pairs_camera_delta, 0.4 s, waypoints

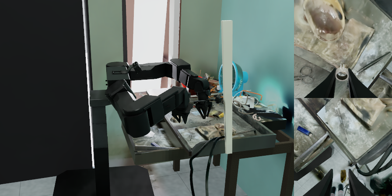R 171 110 1642, 17 78 60, 88 15 -44, 27. L 311 98 1821, 12 99 7, -66 13 -74, 21. Base. Camera 806, 0 -94 -34

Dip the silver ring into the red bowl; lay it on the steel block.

R: rotation rx=+0.0 ry=+0.0 rz=+0.1 grip=+1 | L: position x=-3 y=-25 z=+40 rotation rx=+0.6 ry=-4.1 rz=-1.7 grip=-9 | base forward=+0 left=+0 turn_left=+0.0
